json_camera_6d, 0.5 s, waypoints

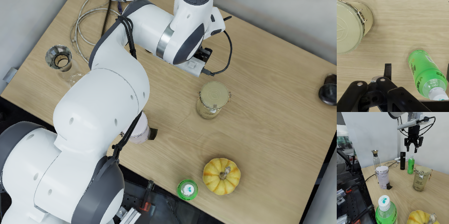R 54 -169 1043, -1 25 97, -89 -45 10, 69. Camera 1230, 0 -24 -97
{"arm": {"position": [0.054, -0.169, 1.043], "rotation": [-0.461, 0.858, -0.226, -0.887, -0.450, 0.104], "gripper": 0.069}}

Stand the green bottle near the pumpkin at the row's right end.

{"arm": {"position": [0.056, 0.042, 0.981], "rotation": [-0.450, 0.865, -0.219, -0.893, -0.436, 0.113], "gripper": 0.069}}
